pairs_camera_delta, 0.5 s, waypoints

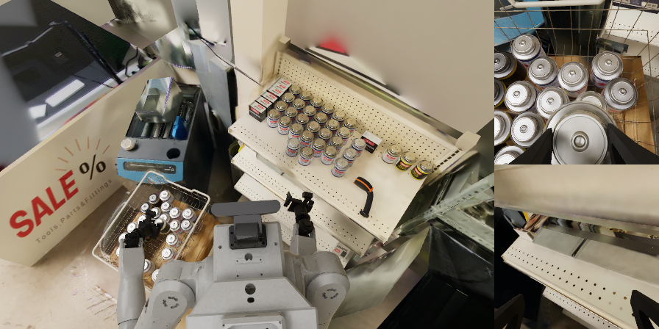R 251 157 1388, -1 -61 79, 96 23 19, 89. L -456 300 1410, 25 -19 95, 94 29 -19, 45. Camera 1197, -2 -50 -87

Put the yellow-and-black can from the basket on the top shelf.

L: position x=+138 y=-140 z=-31 rotation rx=+2.3 ry=+12.1 rz=+21.7 grip=-45
